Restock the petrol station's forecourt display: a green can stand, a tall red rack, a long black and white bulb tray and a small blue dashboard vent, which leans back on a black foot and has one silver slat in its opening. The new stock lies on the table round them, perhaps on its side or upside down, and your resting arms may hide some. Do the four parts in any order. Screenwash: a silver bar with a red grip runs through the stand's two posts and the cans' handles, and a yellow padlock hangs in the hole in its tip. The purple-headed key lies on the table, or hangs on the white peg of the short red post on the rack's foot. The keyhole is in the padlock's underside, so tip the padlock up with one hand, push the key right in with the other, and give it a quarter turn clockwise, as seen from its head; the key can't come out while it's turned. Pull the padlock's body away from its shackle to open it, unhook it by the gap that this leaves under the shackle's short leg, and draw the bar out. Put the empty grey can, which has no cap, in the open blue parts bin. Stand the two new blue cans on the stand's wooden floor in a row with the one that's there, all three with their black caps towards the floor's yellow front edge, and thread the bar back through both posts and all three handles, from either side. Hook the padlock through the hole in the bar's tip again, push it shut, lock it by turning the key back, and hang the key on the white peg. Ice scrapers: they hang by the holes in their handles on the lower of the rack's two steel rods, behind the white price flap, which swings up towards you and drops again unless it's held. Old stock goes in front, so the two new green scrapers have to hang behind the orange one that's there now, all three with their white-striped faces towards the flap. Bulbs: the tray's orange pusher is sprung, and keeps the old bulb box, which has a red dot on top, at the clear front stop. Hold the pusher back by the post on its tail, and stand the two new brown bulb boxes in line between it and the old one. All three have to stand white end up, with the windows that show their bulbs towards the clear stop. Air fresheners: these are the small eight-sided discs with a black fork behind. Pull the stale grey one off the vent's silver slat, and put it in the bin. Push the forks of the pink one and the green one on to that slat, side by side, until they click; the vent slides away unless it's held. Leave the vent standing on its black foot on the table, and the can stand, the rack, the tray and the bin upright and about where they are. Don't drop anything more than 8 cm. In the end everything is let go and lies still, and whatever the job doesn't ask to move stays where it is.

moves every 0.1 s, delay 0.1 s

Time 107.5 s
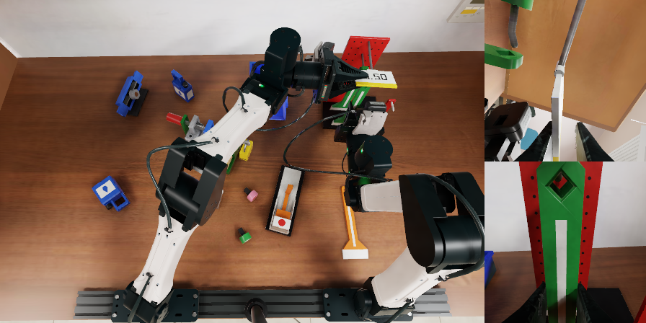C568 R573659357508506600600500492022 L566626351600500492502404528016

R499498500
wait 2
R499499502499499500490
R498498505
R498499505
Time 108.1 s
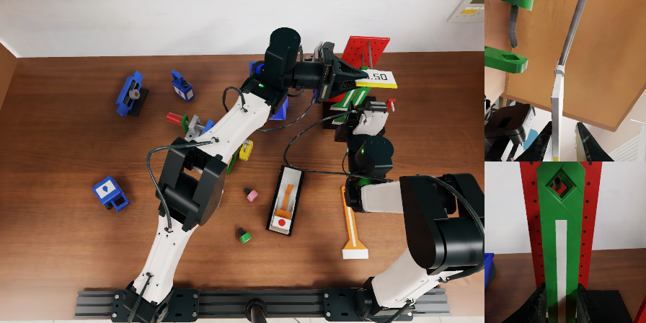C568 R573658357508505600600500492022 L566626351600500492502404528016

R498499505
R499498505
R499498505
R499498505
R499498505
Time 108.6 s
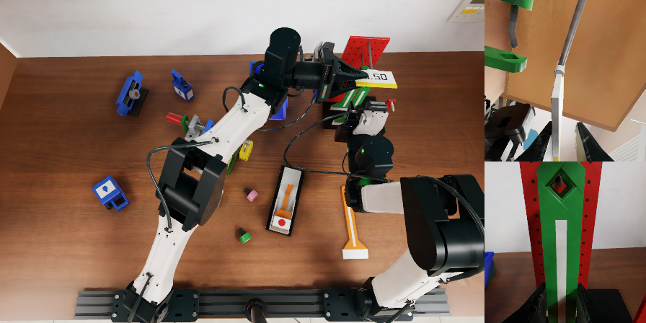C568 R573658357508506599600500492022 L566626351600500492502404528016

R499497505
R499496505
R499497504
R499500502
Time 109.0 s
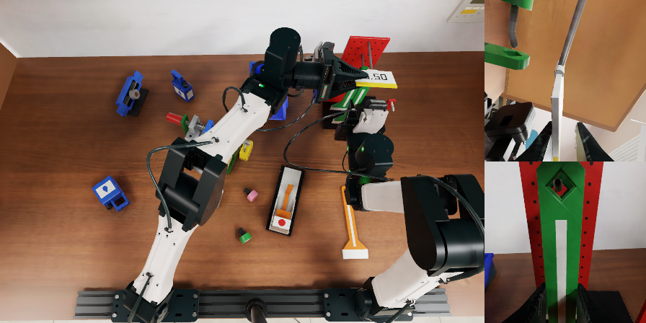C568 R573657358508505600600500492022 L566626351600500492502404528016

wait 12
R499502500
R499503500499499500490
R499503500
R499502500
R499502500
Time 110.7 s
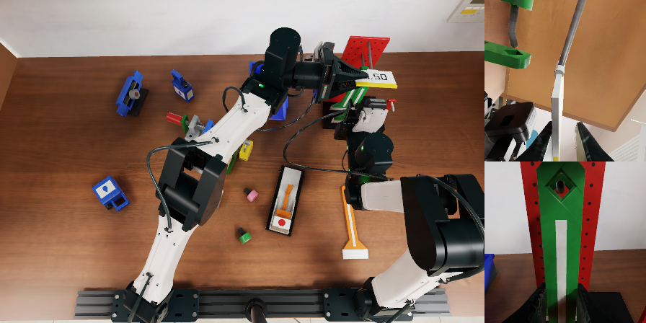C568 R573657358508506600600500492022 L566626351600500492502404528016

R500501500
hold
hold
hold
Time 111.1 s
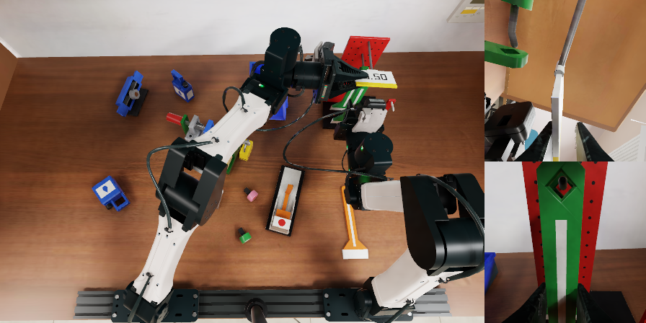C568 R572658358507506600600500493022 L566626351600500492502404528016

hold
hold
R501500501
hold
hold
R500500501
R500500502
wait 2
R500500501
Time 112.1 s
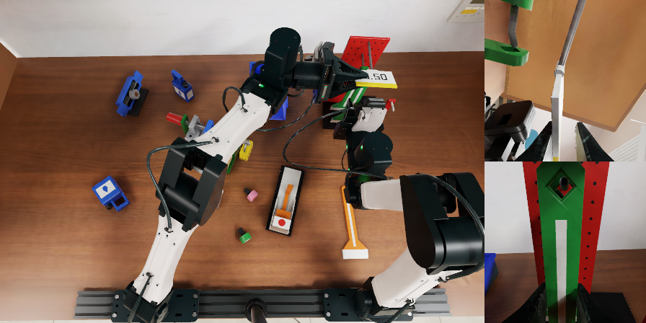C568 R572658358507506600600500493022 L566626351600500492502404528016

R500500502
hold
hold
R501501501
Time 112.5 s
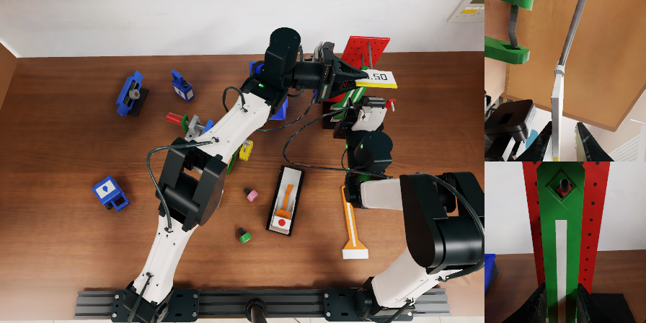C568 R572658359507506600600500493022 L566626351600500492502404528016

hold
R500501501
R500500501
R500500502
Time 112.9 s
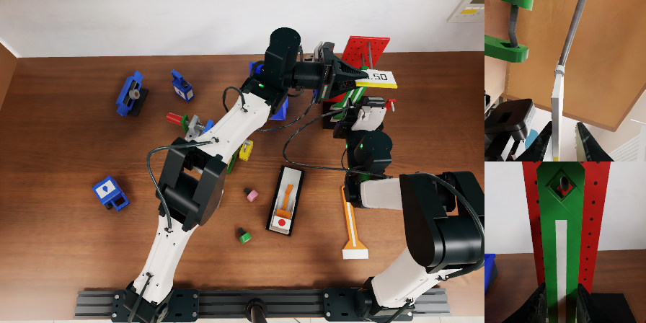C568 R572658359507506600600500493022 L566626351600500492502404528016

hold
hold
R501501502
R501502503
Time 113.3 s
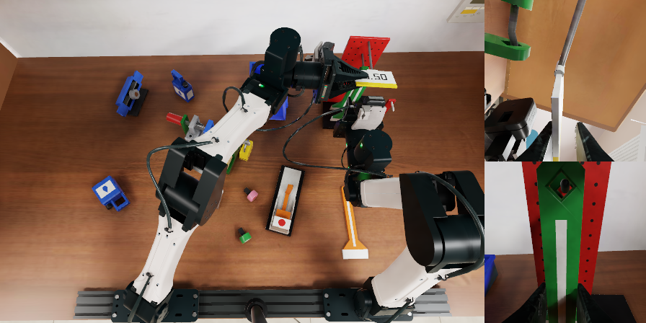C568 R572658360507506600600500493022 L566626351600500492502404528016

R500502502
hold
hold
hold
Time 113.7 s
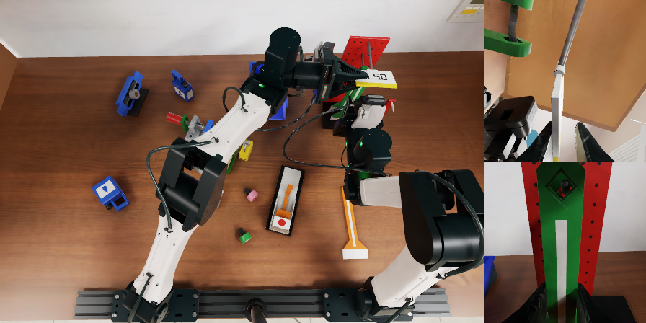C568 R572658360507505600600500493022 L566626351600500492502404528016

R500502500
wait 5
R501502503
R502503507
R501503510500501500490
R501503511
R501501511501500500490
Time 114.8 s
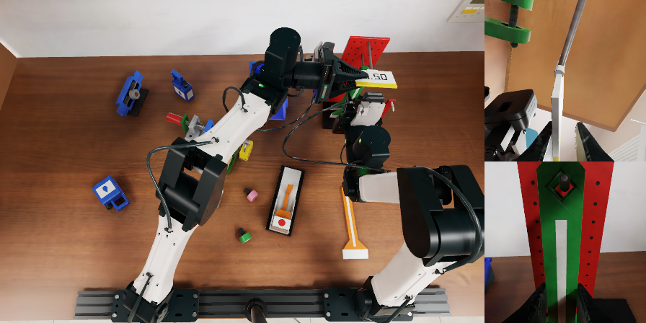C568 R573658363508505600600500492022 L566626351600500492502404528016

R501500512
R501500508
R500500504
hold
